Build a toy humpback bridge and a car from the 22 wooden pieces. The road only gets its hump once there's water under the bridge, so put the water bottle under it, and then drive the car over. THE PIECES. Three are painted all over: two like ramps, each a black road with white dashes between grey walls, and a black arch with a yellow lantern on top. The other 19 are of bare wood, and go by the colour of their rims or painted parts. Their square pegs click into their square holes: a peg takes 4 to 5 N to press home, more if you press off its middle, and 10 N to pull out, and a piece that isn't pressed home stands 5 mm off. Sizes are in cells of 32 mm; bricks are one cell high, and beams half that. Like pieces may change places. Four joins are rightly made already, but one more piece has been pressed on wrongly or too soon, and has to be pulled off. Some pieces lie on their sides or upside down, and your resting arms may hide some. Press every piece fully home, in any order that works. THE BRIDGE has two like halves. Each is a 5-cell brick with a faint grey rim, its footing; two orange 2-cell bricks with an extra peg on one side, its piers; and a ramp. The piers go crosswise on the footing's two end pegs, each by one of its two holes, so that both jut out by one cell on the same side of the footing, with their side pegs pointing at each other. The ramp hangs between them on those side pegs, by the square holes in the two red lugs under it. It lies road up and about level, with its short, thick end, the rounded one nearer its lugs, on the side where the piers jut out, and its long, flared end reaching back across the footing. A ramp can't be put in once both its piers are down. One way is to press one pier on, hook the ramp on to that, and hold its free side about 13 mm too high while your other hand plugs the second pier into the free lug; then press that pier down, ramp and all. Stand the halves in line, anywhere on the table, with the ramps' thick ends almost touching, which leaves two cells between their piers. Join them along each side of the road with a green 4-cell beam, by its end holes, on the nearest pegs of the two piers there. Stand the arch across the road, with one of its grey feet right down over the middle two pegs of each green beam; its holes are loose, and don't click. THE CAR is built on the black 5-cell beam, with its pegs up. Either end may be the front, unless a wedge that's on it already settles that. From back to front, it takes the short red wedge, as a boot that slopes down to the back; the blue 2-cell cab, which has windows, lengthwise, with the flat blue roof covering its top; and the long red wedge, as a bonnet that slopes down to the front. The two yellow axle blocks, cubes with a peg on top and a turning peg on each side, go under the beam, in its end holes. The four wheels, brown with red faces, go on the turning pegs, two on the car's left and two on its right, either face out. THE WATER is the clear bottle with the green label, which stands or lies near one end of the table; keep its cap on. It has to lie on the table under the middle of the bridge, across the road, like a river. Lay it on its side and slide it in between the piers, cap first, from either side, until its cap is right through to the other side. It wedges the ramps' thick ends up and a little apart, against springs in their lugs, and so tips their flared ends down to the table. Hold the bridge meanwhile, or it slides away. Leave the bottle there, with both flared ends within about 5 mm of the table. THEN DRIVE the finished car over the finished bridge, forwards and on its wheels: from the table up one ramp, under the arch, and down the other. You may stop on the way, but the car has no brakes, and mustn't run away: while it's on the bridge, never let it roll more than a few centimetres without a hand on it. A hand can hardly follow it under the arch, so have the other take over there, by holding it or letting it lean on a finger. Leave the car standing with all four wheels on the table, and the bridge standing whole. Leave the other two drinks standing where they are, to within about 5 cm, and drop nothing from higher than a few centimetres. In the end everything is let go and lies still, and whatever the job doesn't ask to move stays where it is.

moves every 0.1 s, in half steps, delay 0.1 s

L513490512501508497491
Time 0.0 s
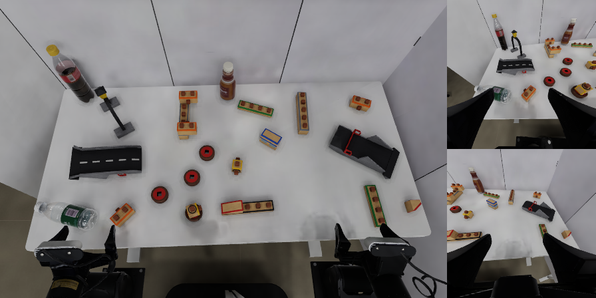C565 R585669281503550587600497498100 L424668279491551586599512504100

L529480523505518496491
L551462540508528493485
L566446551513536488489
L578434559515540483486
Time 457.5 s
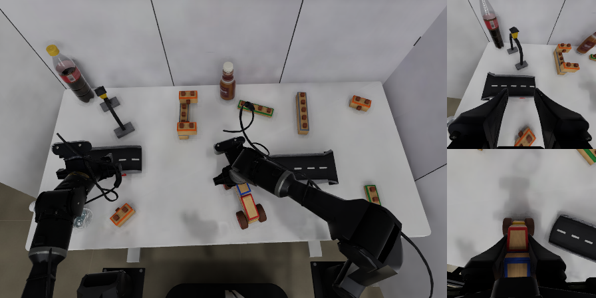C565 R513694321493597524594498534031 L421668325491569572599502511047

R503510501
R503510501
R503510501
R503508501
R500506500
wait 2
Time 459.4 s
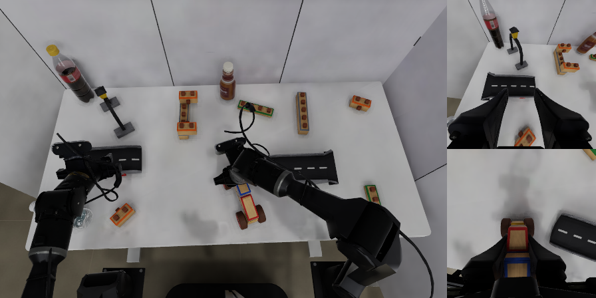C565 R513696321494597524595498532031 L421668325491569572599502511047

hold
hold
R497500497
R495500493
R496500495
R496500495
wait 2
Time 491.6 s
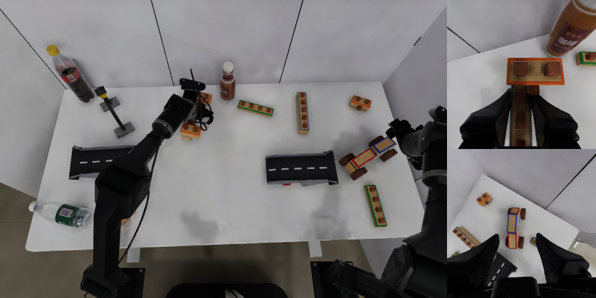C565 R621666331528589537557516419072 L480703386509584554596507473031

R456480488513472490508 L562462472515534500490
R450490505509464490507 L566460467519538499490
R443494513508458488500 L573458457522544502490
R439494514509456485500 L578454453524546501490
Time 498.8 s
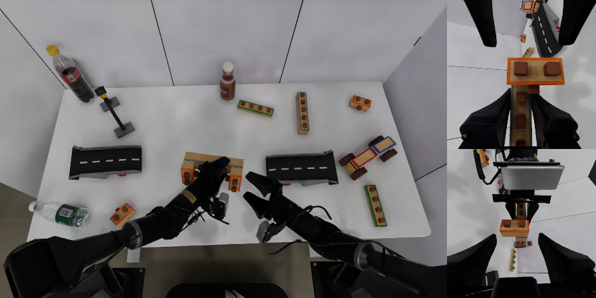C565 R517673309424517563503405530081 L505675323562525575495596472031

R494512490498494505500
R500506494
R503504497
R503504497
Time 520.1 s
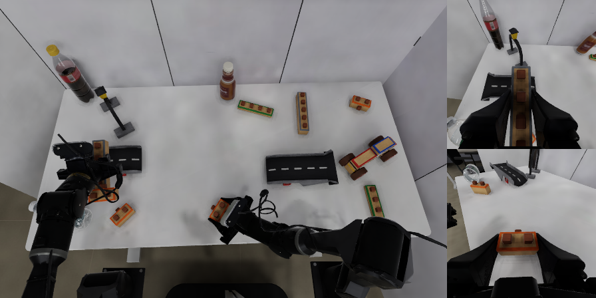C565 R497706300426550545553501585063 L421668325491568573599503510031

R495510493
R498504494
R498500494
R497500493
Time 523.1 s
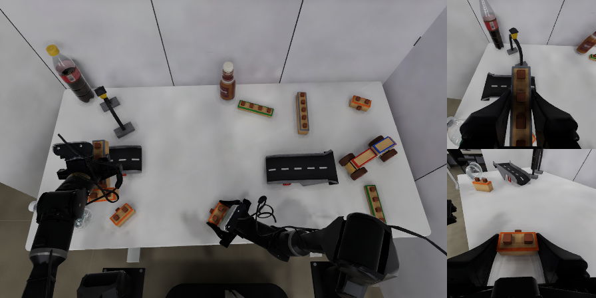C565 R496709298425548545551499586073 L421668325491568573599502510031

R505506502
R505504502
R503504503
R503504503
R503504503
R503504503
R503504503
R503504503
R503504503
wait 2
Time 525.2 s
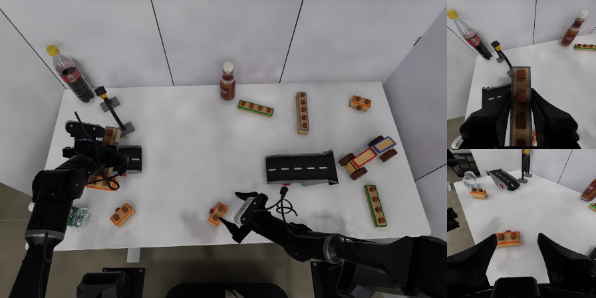C565 R507695301430551550559501581079 L430660331502571570598512485031

R547460567493522503500 L553466509494534507490
R549464567494522502500 L552466507494534507490
R531472545496516502500 L538476502495524504490
R529462544502514506500 L539478501496526506490
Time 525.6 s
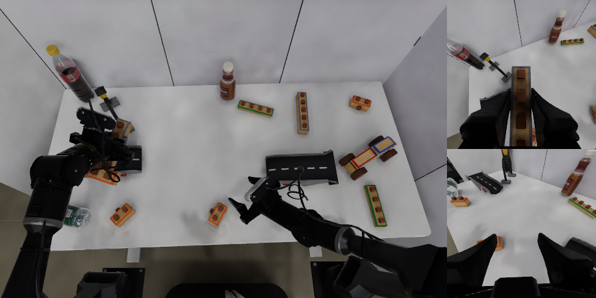C565 R515691312437554556569504572079 L437655334510573567594516469031

R532450552507516508500 L543476500496528506490
R539438564511522511500 L550470501496534506490
R525450546510514509500 L540476499497524503490
R529450544510514509500 L540482497497526503490
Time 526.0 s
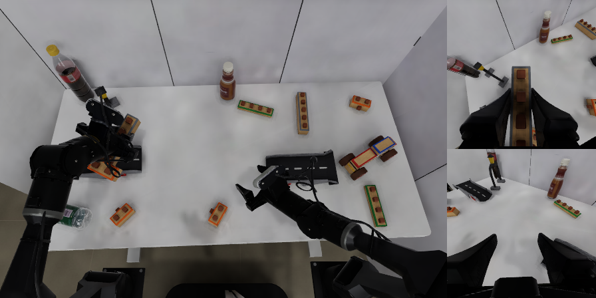C565 R521686320442551564576505565079 L442652335516575565588519456031

R537444550511518511500 L544486497495528504490
R545434557513522512500 L549486499496534506490
R532446541512514508500 L540488497497526503490
R523484514497506499500 L546514501493530505490
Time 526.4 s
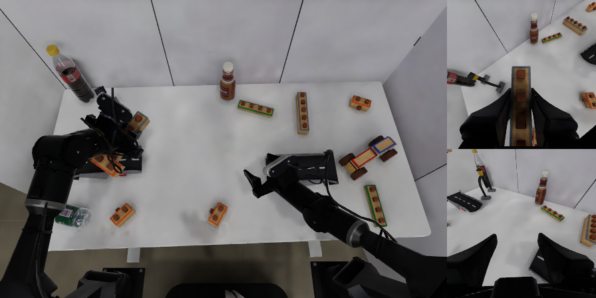C565 R527680327447545572582505557079 L447651336522576561581520445031

R519516492483502490500 L556538505490538506490
R513516490484500492500 L546532503491532506490
R512524482480498489500 L548540500491532504490
R514530475478496488500 L550548501490534502490
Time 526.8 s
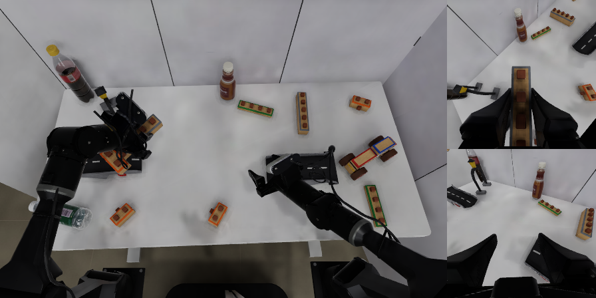C565 R530684326450553568583506556079 L453656338528580554571520432031

R512526476478496489500 L548546500490532502490
R515524474478498489500 L551558499488534503490
R518522475478498488500 L555562497490536502490
R517518478481500490500 L552556494492534501490
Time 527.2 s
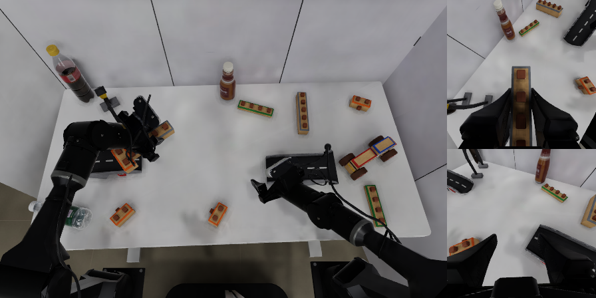C565 R533691321453566559582507557079 L459665339534583544558517421031

R529490508494508496500 L551554492491534499490
R543462536505518502500 L550554490491534499490
R552444552513524505500 L550556490491534499490
R557438555516524507500 L553560487493536499490
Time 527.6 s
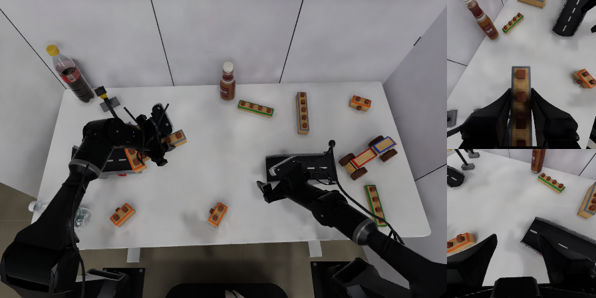C565 R538691322458570558585508552079 L466675339540586532543514411031

R561436553517524506500 L554562484492536497490
R561438549519524503500 L553562481492536497490
R568444539512526502500 L552562479491534495490
R577450531506528500500 L550562475491534495490
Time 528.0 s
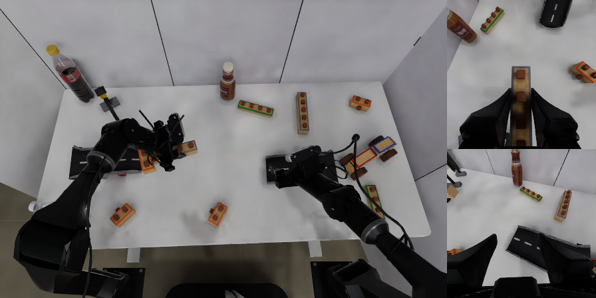C565 R548684330466564568592507540079 L473686338545587521526509404031

R581456525503526497500 L550560473491534495490
R586462515500528496500 L545556473493532494490
R587466508498528496500 L541550473493528494490
R588466505498528496500 L539546473493526494490
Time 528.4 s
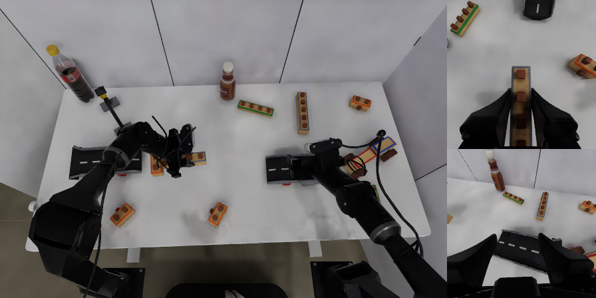C565 R561679333478564573597505525079 L479697336548587510510505401031

R588466499497530497500 L530540479495518493490
R588464494498528494500 L521536483496512495490
R583466492498528494500 L514532486498506494490
R556472494498518496500 L513518488498506496490
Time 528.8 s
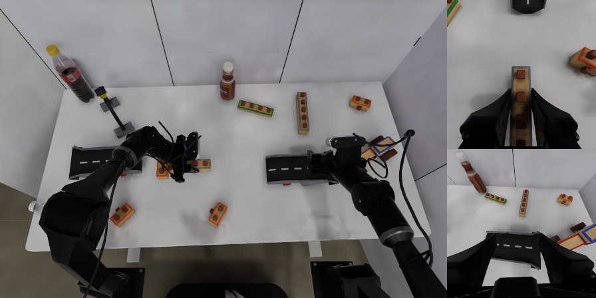C565 R575676333491567574600504509079 L482705334550586504503503400031

R548474491498516496500 L511506489498504496490
R546474490500516496500 L511498489
R546474490501516497500 L511496489497504497490
R542476492501514497500 L512496487497504497490
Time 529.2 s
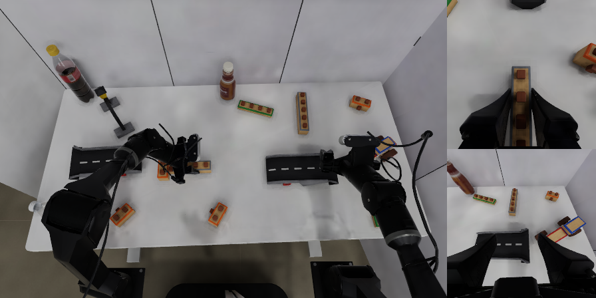C565 R583675331499569573600502500079 L482707334550586504502504400031

R532478493501512497500 L512496487496504495490
R524478495501508497500 L511494489497504497490
R521478494501508497500 L510494487497504497490
R523478493501508497500 L510494487497504497490
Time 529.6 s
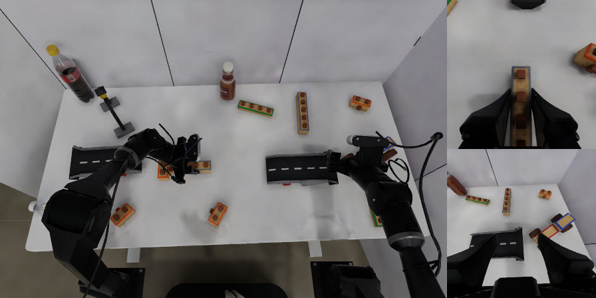C565 R587674330503570572600502494079 L482707334550586504502504400031

R525478492503510497500 L511494489498504496490
R526478494503510497500 L511494489498504496490
R522478495504508498500 L511494489497504497490
R516480496502506499500 L510494487497504497490
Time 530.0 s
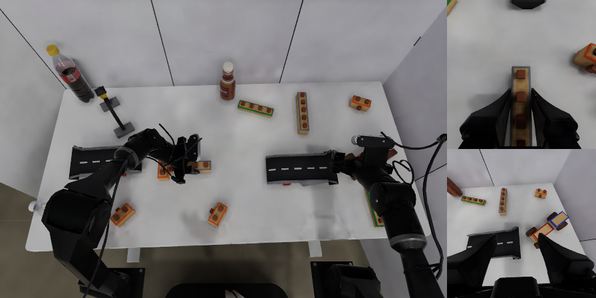C565 R590673329506570571600501491079 L482707334550586504502504400031

R510480498 L510494487497504497490
R506482500 L511494489498504496490
R506482500 L510494487497504497490
R506482500 L510494487497504497490
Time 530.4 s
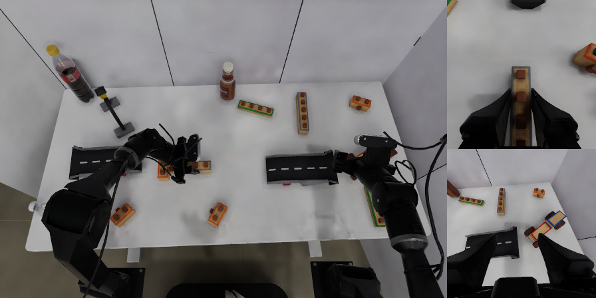C565 R591673329507570571599501489079 L482707334550586504502504400031

R504482500 L510494487497504497490
R504482500 L510494487497504497490
R504484500 L511494489498504496490
R504484498 L511494489498504496490
R504484498 L510494487497504497490
R504484500 L510494487497504497490
R504484500 L510494487497504497490
R504484498 L510494487497504497490
R504484500 L516490481497504497490
R504484500 L521488476
R504484498 L524486473
R504484500 L519484477
R504484500 L513484484
R504484498 L510486487
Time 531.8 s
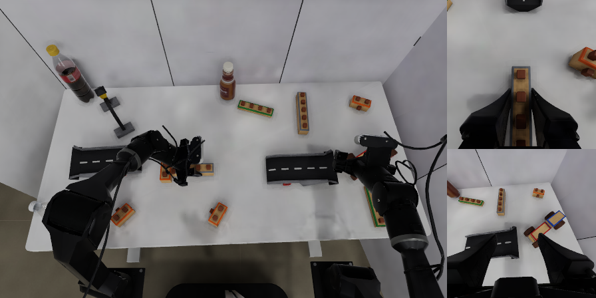C565 R591673329507570571599501489079 L484707332550586503502503400031

R504484498 L505490491
R504484500 L501492493
R504484500 L498492496
R504484500 L497494499
R504484500 L497494499
R504484500 L498496501
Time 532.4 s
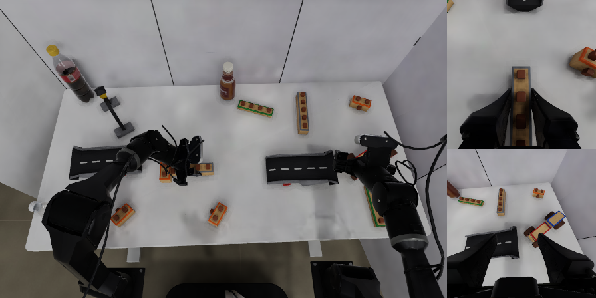C565 R591673329507570571599501489079 L484707332550586503502503400031

R504484500 L502494499
R504484500 L504492498
R504484498 L506490498
R504486498 L507490497
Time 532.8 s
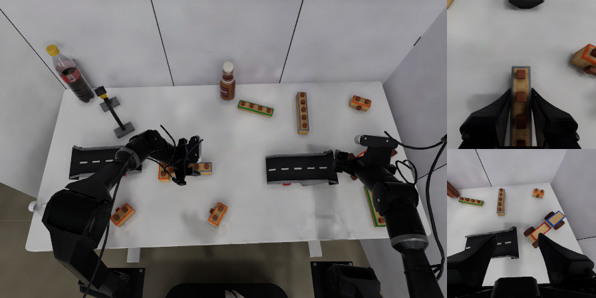C565 R591672329507570571599501489079 L483708333550586503502503400031

R502490499 L507490497
R502494499 L507490497
R502494499 L507490497
R502494499 L507490495
R502494499 L507490495
R502494499 L505490496
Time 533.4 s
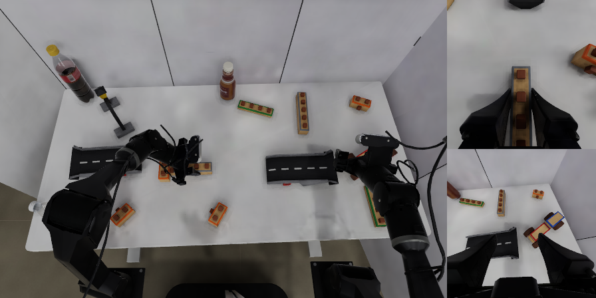C565 R591671329508570571599501489079 L483708333550586503502503400031

R502494499 L505492496
R502494499 L505490496
L507492495
L507492495
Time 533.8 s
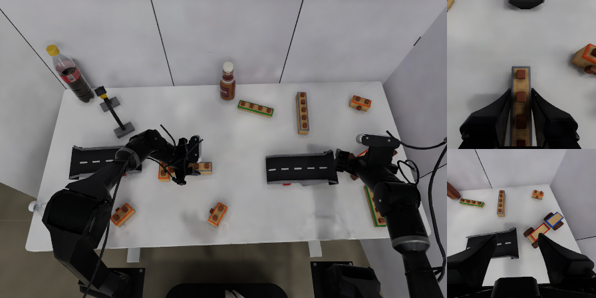C565 R591671329508569572599501489079 L483708333550586504502503400031

L506492493
L507492495
L505498496
L504502498
L504504500
L504506500
L503508503499504498490
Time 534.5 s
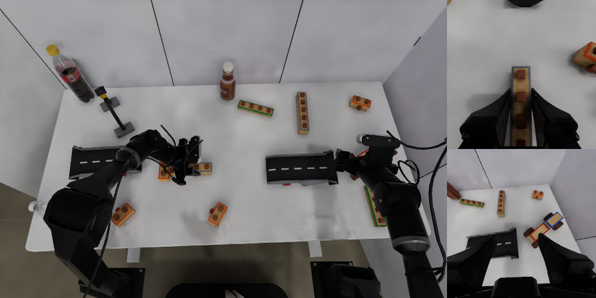C565 R591670329508569572599501489079 L483709333550586503501502400031

L503504503
L504504500
L504504498
L503502497499504498517
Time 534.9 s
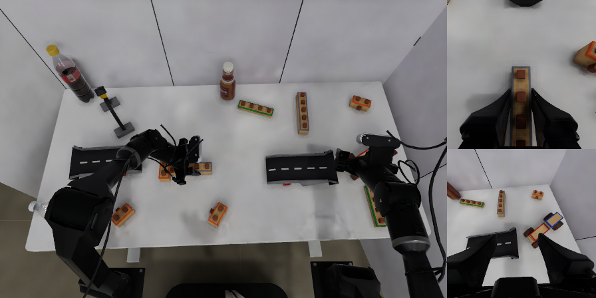C565 R591670329508569572599501489079 L483709334550586503501502400031

L503504497499504498517
L503502497499502498511
L505500496
L505500496
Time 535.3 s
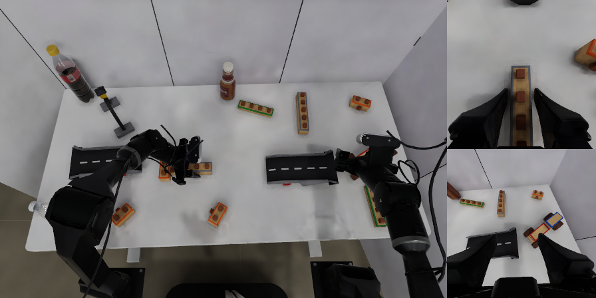C565 R591670329508569572599501489079 L483710334550586502500503400047

L505500496
L504500494
L504500494
L502500495
L502500495
L504500494
L504500494
L504500494
L504500494
L504500494
L502500495
L500500496
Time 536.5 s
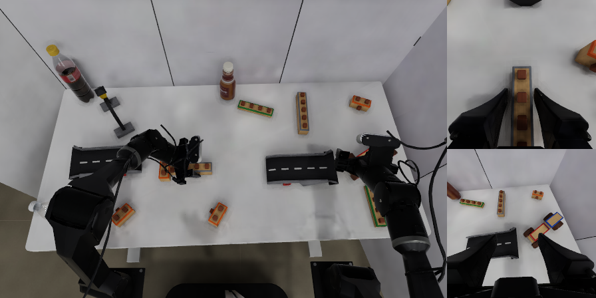C565 R591670329508569572599501489079 L483709334551586503500503400047

hold
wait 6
R483500516497490499495 L492476497
R466498529494482496495 L483450494
R446500543491472495492 L470428501501494502500
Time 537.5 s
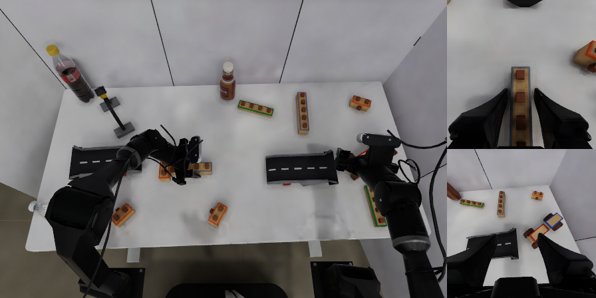C565 R591670330507569572599500490076 L483709333551586502500502400047

R433504549487466495494 L464412512503488503500
R439506542488470496500 L467422515506486504500
R433510538488468496494 L464426519509478505500
R425512539488466496494 L461426520510472504500
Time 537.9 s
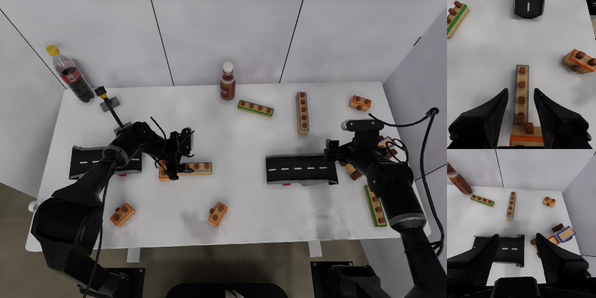C565 R582669337499572569600496506068 L478697334550586505506503400047

R428512536490468497500 L463430520510472504500
R424514535490468497494 L461428520510470504500
R417516534490466497494 L460426518510468504500
R420516531490468497500 L462430518512468504500
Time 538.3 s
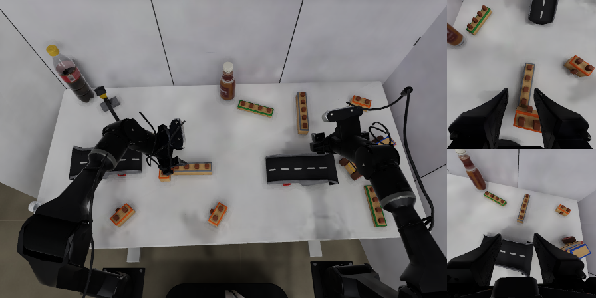C565 R572669344489575565597495523061 L472687336547587516521507402047

R416518528490468497494 L460428514513468501500
R413518525490466496494 L458426513513466501500
R414520522490468497500 L460428512513468501500
R412522518490466497500 L459428510513468501500
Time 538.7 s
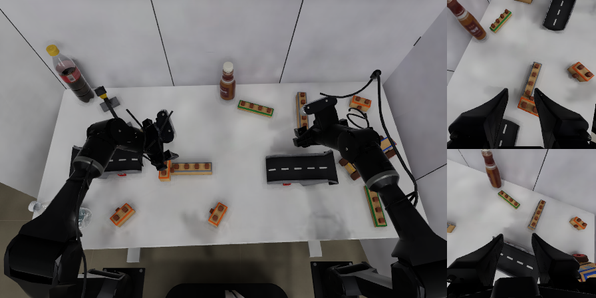C565 R559671349480578559592493539054 L466677337542586528537511408047

R409524515490466497500 L458426508515468500500
R410524513490466497500 L459428506514468498500
R408526507490466497500 L460426503516468498500
R405528504492466497500 L460426501516468496500
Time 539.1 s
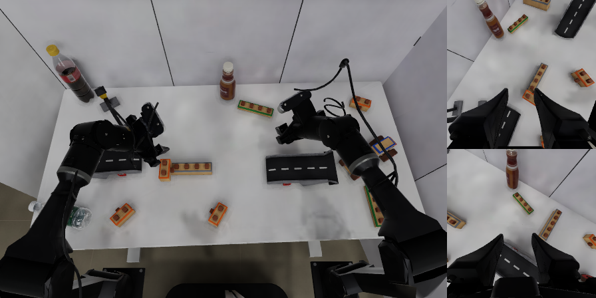C565 R547673353472581552583493555054 L460668337537584539552516416047

R406528502492466497500 L460428501516468496500
R404530498492466497500 L459428500516468496500
R405530494493466499500 L460428497516468496500
R406530491493466499500 L459430495517468495500
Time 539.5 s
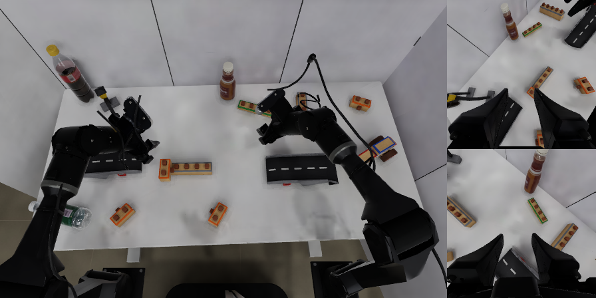C565 R533677354466583544572493569054 L455659337532581549565519427047

R406532486493466499500 L457440494515468494500
R404534483493466499500 L457452494515466494500
R403536479493464499500 L455460497514466492500
R403536475493464499500 L454480499512466493500
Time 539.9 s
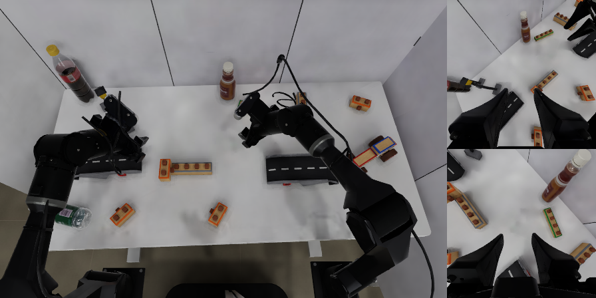C565 R519681353460584536558494581054 L449651334525577558577520440047

R406536471493466499500 L453496502510466494500
R407536469493466499500 L454506504510466492500
R434526475494476500500 L467500505509476494500
R436528470494476500500 L467500505509476494500
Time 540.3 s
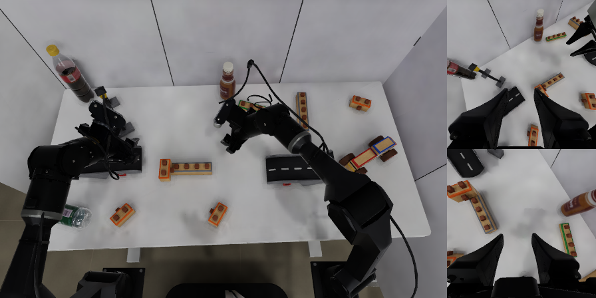C565 R505685351456586526543495590054 L442653333518576562587517454047

R428530467494474500500 L462504502511474495500
R415536461493468499500 L455510501510468494500
R436530465494476500500 L467504503509476496500
R439530462494476500500 L466504501511476495500
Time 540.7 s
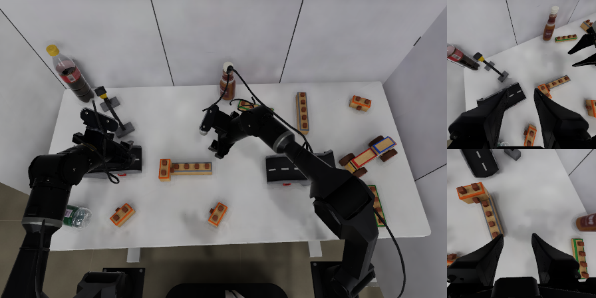C565 R495689347453586519531496595054 L437657332512575565593514466047

R433532458494474500500 L462506498513474495500
R423536454496470500500 L457510496512470493500
R422538447494468500500 L454514493511466491500
R431536448494470500500 L454514493514468492500
